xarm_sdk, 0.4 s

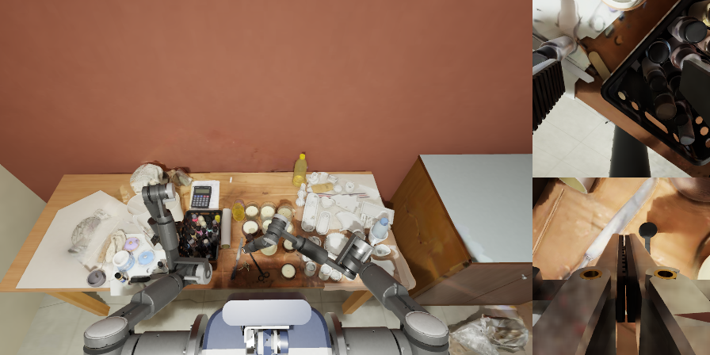R 447 86 90, 29 33 -90, 52 -84 -14, 1. L 450 410 172, -7 0 -100, 65 -76 -5, 74. Camera -68 1 1277, 62 -1 -79, -2 -100 0
right.set_servo_cartesian([447.5, 86.5, 90.3, -171.3, -24.5, 27.9])
right.set_gripper_position(10)
left.set_servo_cartesian([449.8, 410.1, 172.3, -177.4, 3.3, 40.7])
left.set_gripper_position(836)

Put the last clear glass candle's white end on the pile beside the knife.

right.set_servo_cartesian([394.3, 91.1, 38.2, -171.2, -23.5, 28.8])
right.set_gripper_position(0)
left.set_servo_cartesian([451.6, 411.2, 173.1, -177.3, 3.2, 40.7])
